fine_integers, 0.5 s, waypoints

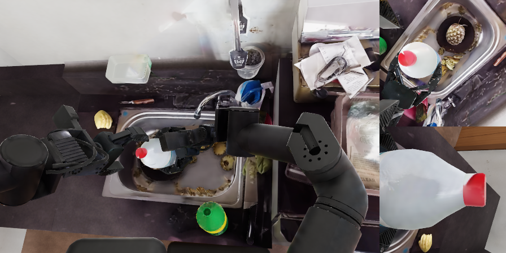R 393 105 187, -10 80 -60, 94 27 20, 91. L 359 113 351, 27 -23 -93, 61 -71 35, 103. Camera 146 -199 1115, 34 20 -92, 7 -98 -19
39322,10467,18738,-13362,-19634,-8944,9070,35873,11311,35061,26308,9894,2476,10300

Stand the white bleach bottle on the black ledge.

51299,14897,25441,-16186,-16106,-12977,6133,35845,11302,35051,26314,9907,2441,10265
